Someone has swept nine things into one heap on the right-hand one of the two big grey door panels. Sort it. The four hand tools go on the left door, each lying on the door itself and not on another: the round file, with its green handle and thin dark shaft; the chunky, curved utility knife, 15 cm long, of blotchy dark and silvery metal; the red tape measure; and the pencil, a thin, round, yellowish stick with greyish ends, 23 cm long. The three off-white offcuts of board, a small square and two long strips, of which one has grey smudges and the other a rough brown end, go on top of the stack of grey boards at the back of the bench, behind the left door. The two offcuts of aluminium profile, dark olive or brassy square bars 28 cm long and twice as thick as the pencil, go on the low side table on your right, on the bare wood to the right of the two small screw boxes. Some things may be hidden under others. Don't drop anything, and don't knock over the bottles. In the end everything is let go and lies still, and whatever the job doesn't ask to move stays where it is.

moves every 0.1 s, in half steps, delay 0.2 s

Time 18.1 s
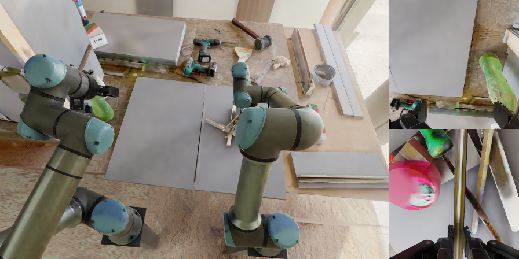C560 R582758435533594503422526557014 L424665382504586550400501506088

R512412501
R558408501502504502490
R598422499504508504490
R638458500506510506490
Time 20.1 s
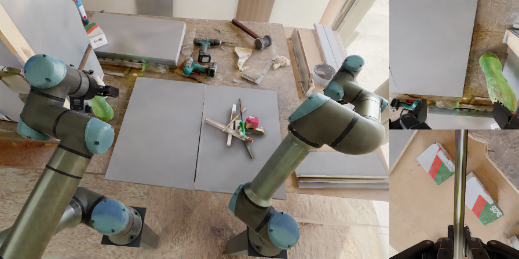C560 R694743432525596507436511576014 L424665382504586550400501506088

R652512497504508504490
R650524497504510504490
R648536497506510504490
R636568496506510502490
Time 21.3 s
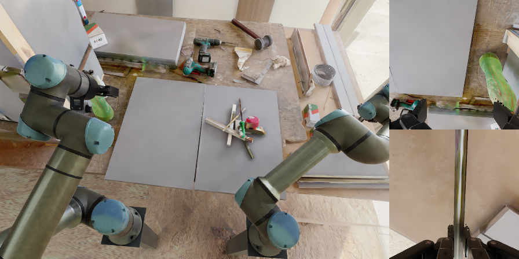C560 R753780431522597513449501586014 L424665382504586550400501506088

R500530500
R500516500502500500518
R500508500502500500518
R500502500500500500518
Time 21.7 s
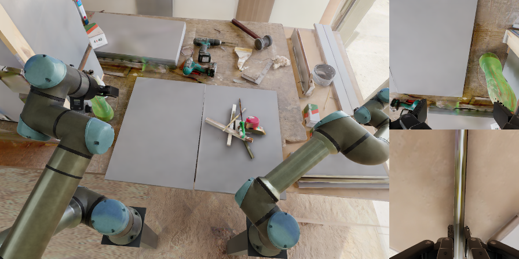C560 R753787431522597513449500586014 L424665382504586550400501506088

R502496502500500500508
hold
hold
hold
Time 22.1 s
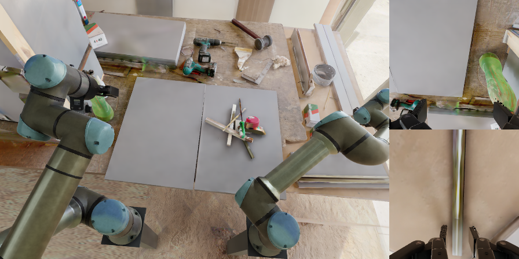C560 R753788431522597513449500586032 L424665382504586550400501506088

hold
R500472498
R498444498
R492396498498494502517
R484370497496490504517
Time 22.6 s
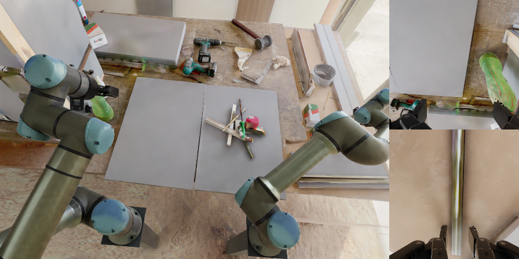C560 R753785431522597513449500586032 L424665382504586550400501506088

R462354496496484506516
R444356493496482506500
R411374488496480508500
R393390485494480508500
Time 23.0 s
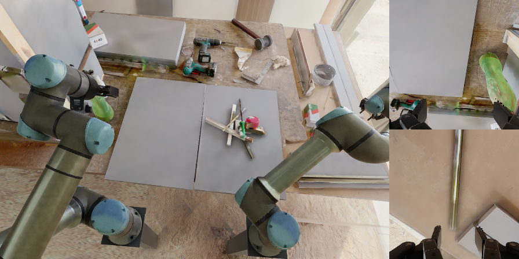C560 R749763430518598512443500582049 L424665382504586550400501506088

R371418482494480506500
R361436480494480506500
R351462477494482506500
R351474477494482506500
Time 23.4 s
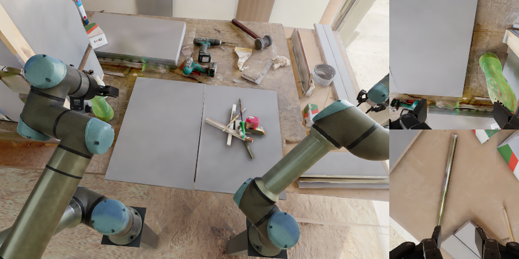C560 R728745427512599511433500574049 L424665382504586550400501506088

R349484477492482506500
R349484477492480506500
R347484477492480506500
R347486475494480504500
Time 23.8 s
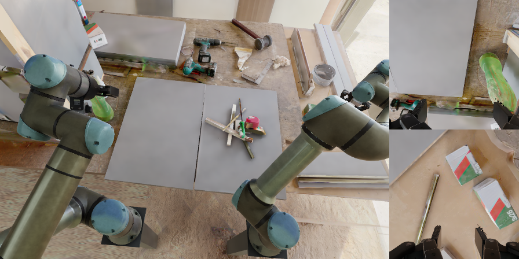C560 R701741423506600507425500566049 L424665382504586550400501506088

R349486477494482504500
R349486477492482504500
R349486477492482504500
R347488475492480504500
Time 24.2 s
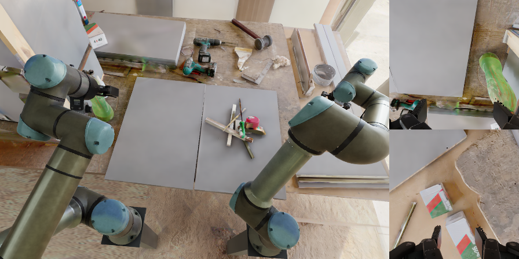C560 R672739418502600503417500556049 L424665382504586550400501506088

R349488475492480504500
R349488475490480504500
R349486475490482502500
R347488475492482502500
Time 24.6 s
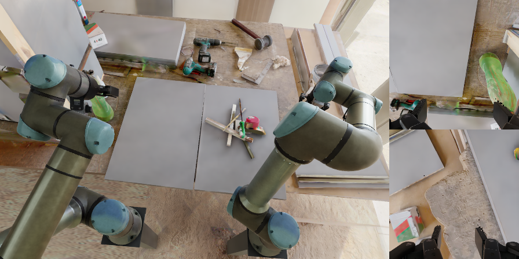C560 R644737414499600498411500545049 L424665382504586550400501506088

R349488475492482502500
R349488475492480504500
R349490475490480504500
R347492475490480502500
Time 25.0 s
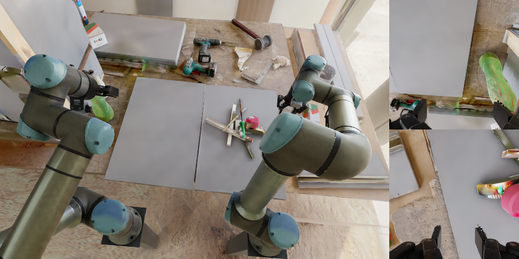C560 R616735409497600492406500534049 L424665382504586550400501506088

R349504473490482502500
R351510473492482502500
R367534472492482502500
R379550474492484500500
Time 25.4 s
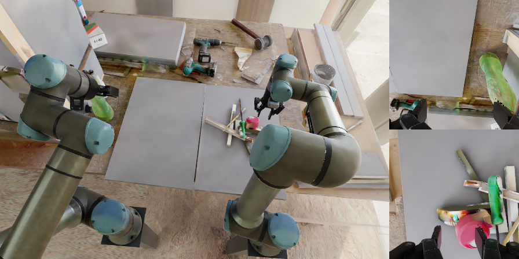C560 R588735405497599485403500522049 L424665382504586550400501506088

R425560481494490500500
R459558488496494500500
R492534494
R494516496
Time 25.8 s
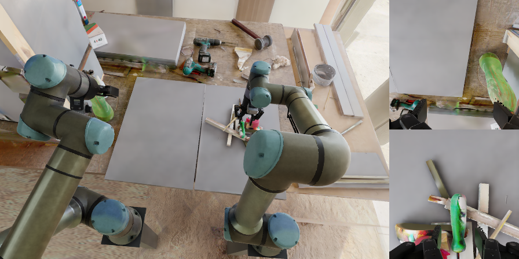C560 R569744400498598481401500514049 L424665382504586550400501506088

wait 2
R500506500
R500514498
R500520496
R500522496
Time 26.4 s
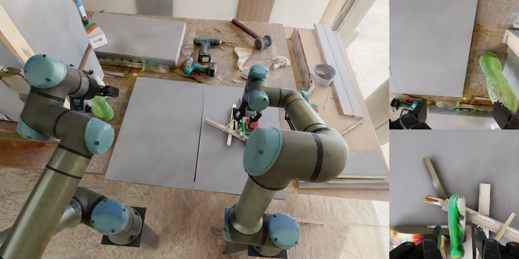C560 R568747400498598480401500513049 L424665382504586550400501506088

R500520496
R502520496
R502520496
R500520496
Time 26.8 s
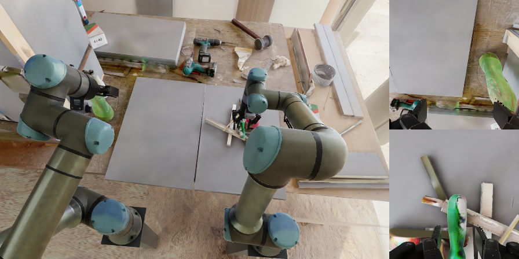C560 R568751399498598480401500513049 L424665382504586550400501506088

R500518496
R500514498
R500508498502500500460
R500502500502500500460
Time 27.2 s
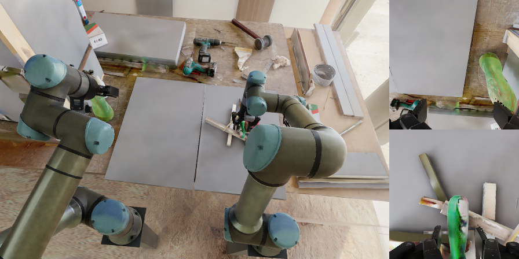C560 R568755399498598480401500513049 L424665382504586550400501506088

R500498500500500500460
R500498502500500500470
R500498500500500500471
R500500500500500500471
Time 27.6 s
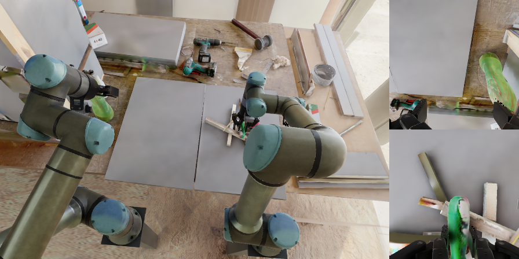C560 R568755398498598481401500513029 L424665382504586550400501506088

R500498500500500500471
hold
hold
hold
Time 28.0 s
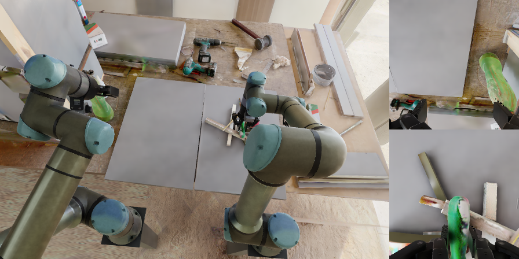C560 R568755399498598481401500513029 L424665382504586550400501506088

R500484500
R500470500
R494436500
R488416503
R442412507506500500490
R402426509508500500490
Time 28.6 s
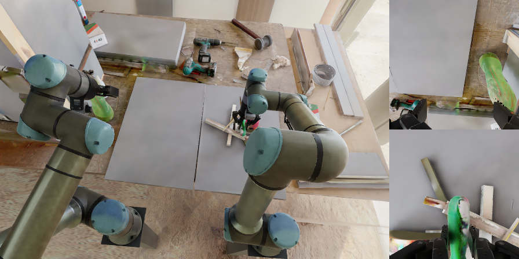C560 R568748398498598481401500513029 L424665382504586550400501506088

R362462508510500500490
R354488511510500498490
R346510511510500498490
R346510511510500500490
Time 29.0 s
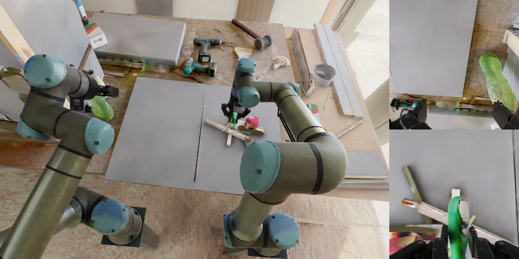C560 R549737400498599485401500513029 L424665382504586550400501506088

R348520511510500500490
R348526511510500500490
R356550511510500498490
R366566510510500498490
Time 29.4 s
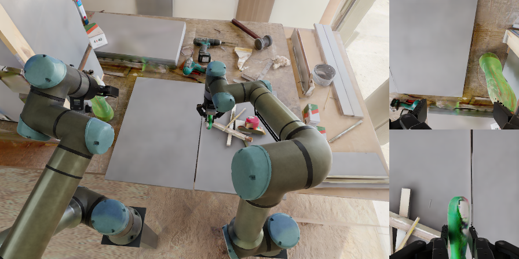C560 R521739402499600492401500513029 L424665382504586550400501506088

R400586507508500498490
R430590505506498500490
R468578501
R484560501
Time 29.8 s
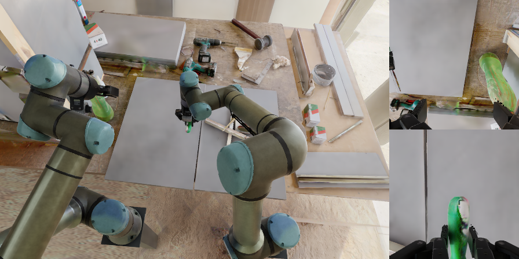C560 R499751403500600498401500513029 L424665382504586550400501506088

R496536500
R498526500
R500514498500502500518
R500508498500502500518
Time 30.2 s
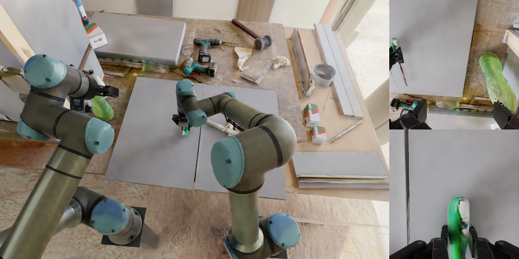C560 R496761404500600499401500512029 L424665382504586550400501506088

R500504498500500500518
R500502500500500500511
hold
hold
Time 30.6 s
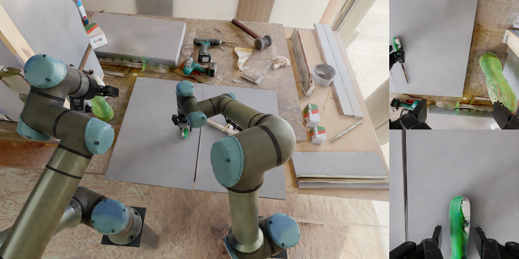C560 R496763404500600499401500513047 L424665382504586550400501506088

hold
R502476500
R504450502
R518408505502508500482
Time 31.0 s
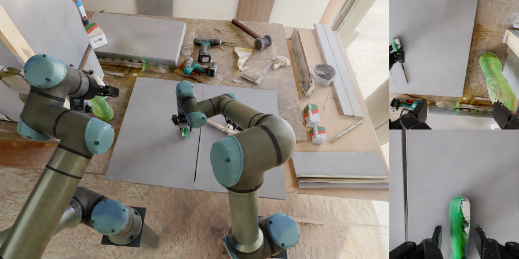C560 R496763403500600499401500513047 L424665382504586550400501506088

R532390508504516500482
R569388511504526500483
R593402514504530500500
R621432518504532498500
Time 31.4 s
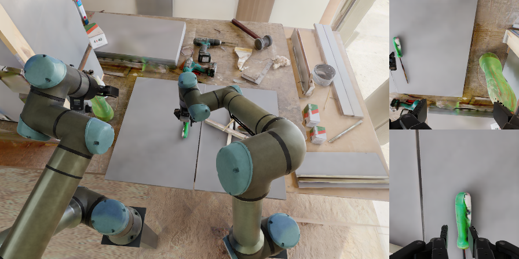C560 R500747404500600500402500519030 L424665382504586550400501506088

R631456518504532498500
R641484519504532498500
R641496519504532498500
R639516520504530498500
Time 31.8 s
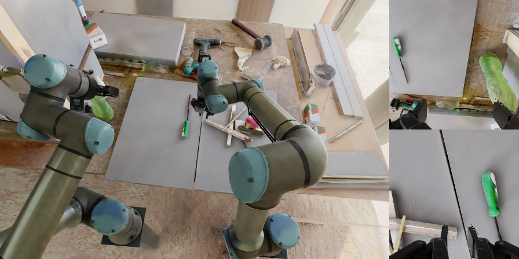C560 R521736407501600502408500538029 L424665382504586550400501506088

R637526520504530498500
R617548517504530498500
R597562515504528498500
R556566509502518498500
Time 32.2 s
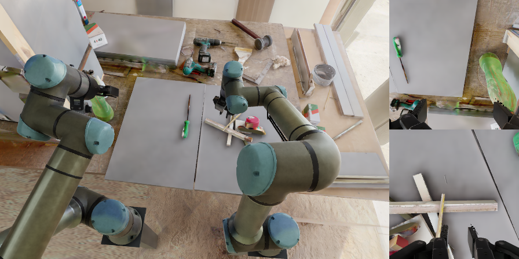C560 R547739411503600504417500555029 L424665382504586550400501506088

R530558505500508498500
R506532502
R504514500
hold
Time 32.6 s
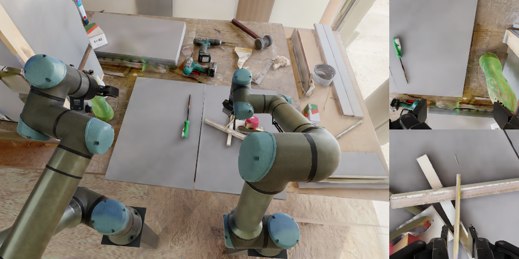C560 R557750413505600505423500564029 L424665382504586550400501506088

hold
R500506500
R500514500
R500520500502502500500
R500522500
R502522500
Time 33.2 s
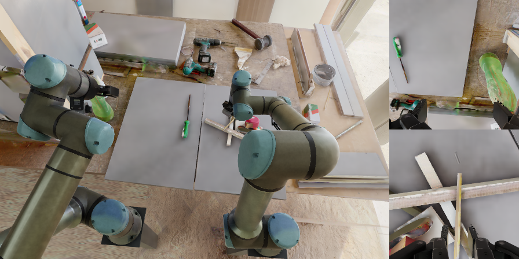C560 R557752413505600505423501564029 L424665382504586550400501506088

R502522500
R502520500
R502520502
R502516502
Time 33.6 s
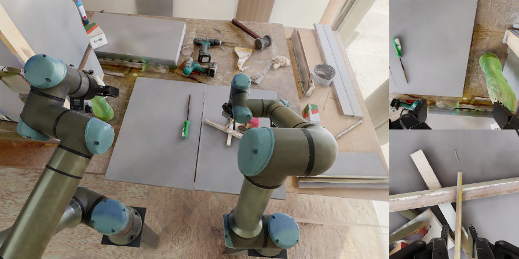C560 R557756413505600506423500564029 L424665382504586550400501506088

R502514500
R500508500500500500471
R500504500500500500471
R500500500500500500473
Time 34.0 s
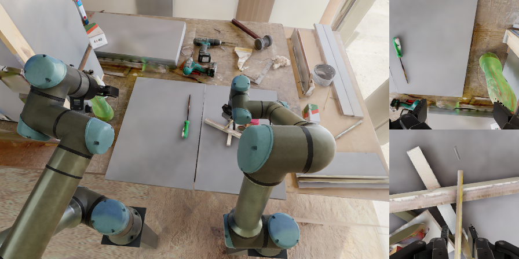C560 R557759413505600506423500564028 L424665382504586550400501506088

R500498500500500500489
R500498500500500500494
R500498500500500500494
R500482500500500500494
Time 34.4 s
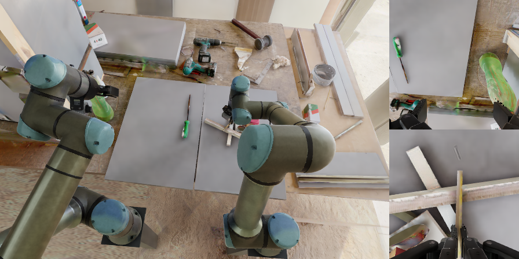C560 R557759413505600505423500564006 L424665382504586550400501506088

R500466500
R494434502
R486414503502496500494
R440410507504486498494
R398424509508474496494
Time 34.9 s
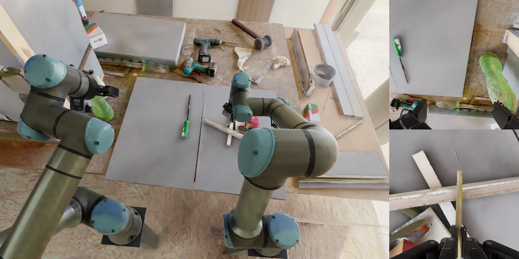C560 R557752413505600505423500564006 L424665382504586550400501506088

R360460513508470494494
R352486513510468494494
R344506513508470494494
R344506513510468496494
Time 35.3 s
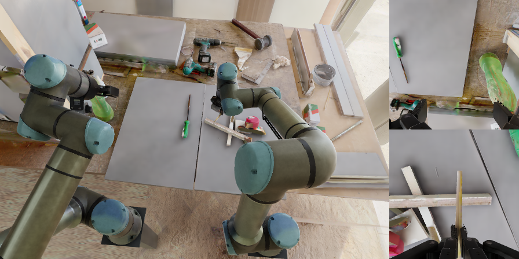C560 R538740415506599511414500552006 L424665382504586550400501506088

R345512515508470496494
R347520515510470498494
R353542515510470498494
R360560513510468498494
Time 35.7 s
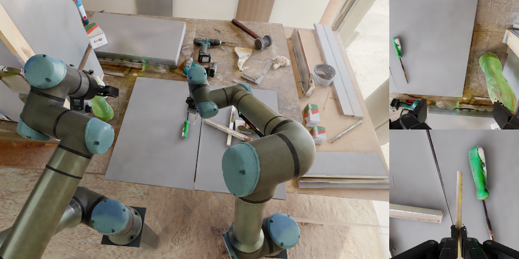C560 R509741418506598518406500534006 L424665382504586550400501506088

R392584509508472498494
R422592508506478498494
R462580504504488498494
R480562501
